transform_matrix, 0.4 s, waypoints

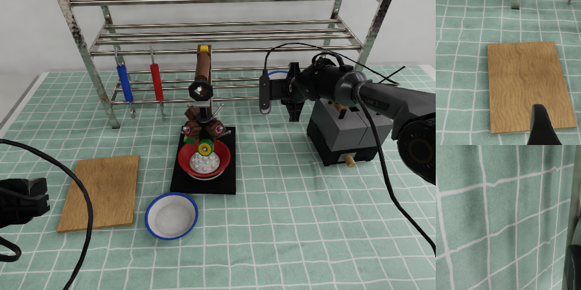R 589 -166 88, 71 0 -71, 71 -1 71, 4. L 228 292 215, 79 0 -61, 0 -100 0, 34. Camera 0 29 528, 69 -2 -72, -3 -100 -1
right matrix: 0.010 0.707 0.707 0.589 1.000 -0.011 -0.003 -0.166 0.005 0.707 -0.707 0.088; gripper: 0.004
left matrix: 0.609 -0.001 0.793 0.228 -0.004 -1.000 0.002 0.292 0.793 -0.004 -0.609 0.215; gripper: 0.034

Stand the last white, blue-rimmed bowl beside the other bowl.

right matrix: -0.105 0.725 0.680 0.432 0.994 0.080 0.068 -0.109 -0.006 0.684 -0.730 0.094; gripper: 0.000
left matrix: 0.610 -0.001 0.792 0.228 -0.004 -1.000 0.002 0.292 0.792 -0.004 -0.610 0.215; gripper: 0.035
